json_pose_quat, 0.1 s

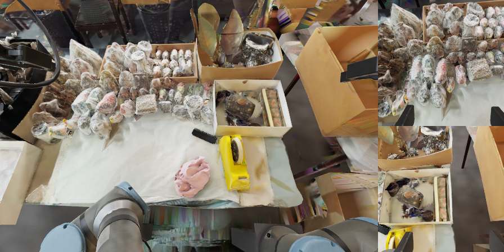R 369 -361 434, 49 2 -87, 0 -100 -2, 88. L 379 369 434, 49 0 -87, -2 -100 -1, 88. Camera 81 -4 750, 45 3 -89, 5 -100 -2
{"right": {"position": [0.369, -0.361, 0.434], "rotation": [0.011, -0.967, 0.003, -0.256], "gripper": 0.088}, "left": {"position": [0.379, 0.369, 0.434], "rotation": [0.005, -0.968, 0.011, -0.251], "gripper": 0.088}}

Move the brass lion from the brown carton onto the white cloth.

{"right": {"position": [0.378, -0.356, 0.437], "rotation": [0.013, -0.968, 0.011, -0.251]}}
